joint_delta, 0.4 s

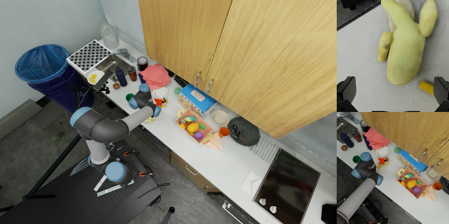R joints -171 -72 109 -119 -101 -143, 485 164 88, -12 -21 -97, 45 86 -24, 84. Camera 123 -327 1272, 35 29 -89, 64 -77 0

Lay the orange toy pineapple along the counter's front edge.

R436496475482494394501
